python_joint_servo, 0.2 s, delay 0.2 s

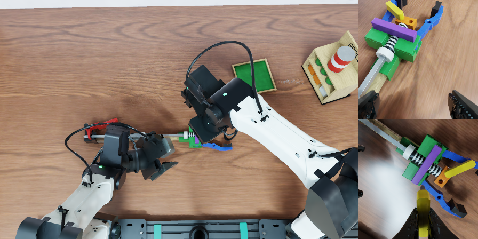R joints 41 100 80 -62 -8 5, 259 -10 137, 3 18 -98, 57 -81 -14, 9. L joints -13 72 16 4 44 38, 215 89 69, 30 -76 -58, -92 -39 3, 60. Camera 22 31 905, 33 3 -94, 0 -100 -4
right.servo_j([0.712, 1.743, 1.402, -1.077, -0.132, 0.091])
right.gripper.move(0.009)
left.servo_j([-0.218, 1.254, 0.271, 0.066, 0.766, 0.672])
left.gripper.move(0.060)

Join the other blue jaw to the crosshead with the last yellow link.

right.servo_j([0.725, 1.798, 1.288, -0.980, -0.014, 0.138])
right.gripper.move(0.000)
left.servo_j([-0.221, 1.242, 0.263, 0.059, 0.770, 0.700])
left.gripper.move(0.061)
